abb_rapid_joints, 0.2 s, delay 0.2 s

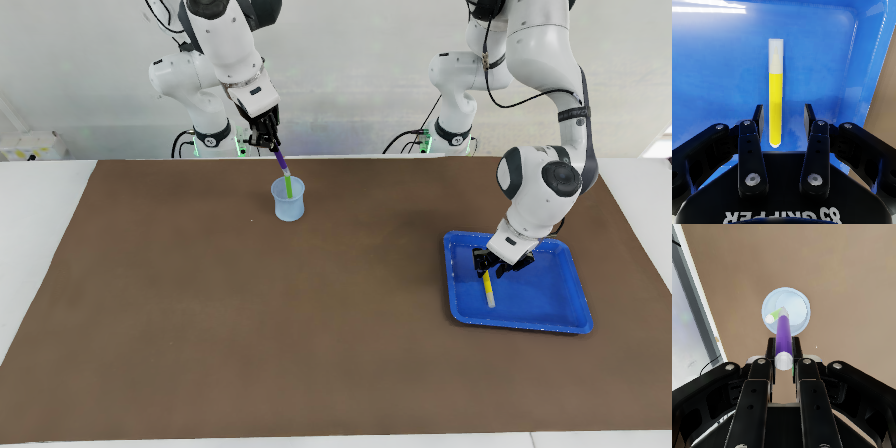R joints 22 -19 5 -122 15 102 -51, 372 -150 275, -13 17 -98, 95 -24 -17, 16. L joints -10 15 1 -114 -3 129 0, 597 365 55, -1 -3 -100, -5 -100 3, 42. Camera 1050 -31 878, -59 2 -80, 3 100 1
T_ROB_R: MoveAbsJ [21.8,-18.7,4.9,-122.1,14.5,101.7,-51.0], vmax, fine, tool0;
T_ROB_R: g_MoveTo 15.9;
T_ROB_L: MoveAbsJ [-9.7,15.1,1.2,-114.2,-2.9,129.4,0.0], vmax, fine, tool0;
T_ROB_L: g_MoveTo 42.3;

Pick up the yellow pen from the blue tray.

T_ROB_R: MoveAbsJ [21.6,-18.6,5.4,-122.6,12.5,103.5,-51.1], vmax, fine, tool0;
T_ROB_R: g_MoveTo 0.4;
T_ROB_L: MoveAbsJ [-9.9,16.4,1.6,-113.6,-0.4,130.7,0.0], vmax, fine, tool0;
T_ROB_L: g_MoveTo 42.0;
